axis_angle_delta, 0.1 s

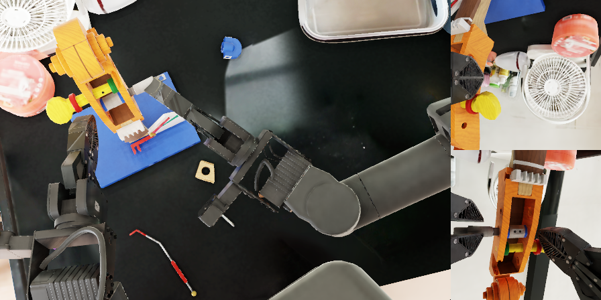R 439 -9 200, 86 47 22, -26 3 97, 16. L 437 106 203, 87 -37 -34, 36 0 93, 1. Camera 190 1 928, 16 -8 -98, -46 -89 0

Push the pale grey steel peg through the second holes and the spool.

right position: 0.0 0.0 0.0; rotation: 0.65 0.65 0.39 0.1; gripper: 0.0
left position: 0.8 -0.3 -0.3; rotation: -0.62 -0.61 -0.49 0.1; gripper: 0.0
